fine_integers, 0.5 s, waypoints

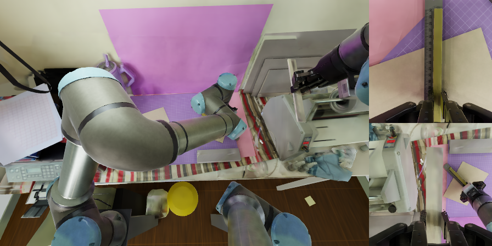R 399 -371 399, 31 0 -95, 0 100 0, 23. L 505 -177 20, 0 0 -100, -72 69 1, 13. Camera 66 -7 779, 49 0 -87, -2 -100 0
39937,-37089,39933,57,28287,24,2304,50506,-17662,2041,12371,-28864,-77,1256

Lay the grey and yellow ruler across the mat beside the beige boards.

39926,-37072,39949,43,28289,27,4,50532,-17702,4765,12372,-28865,-67,0
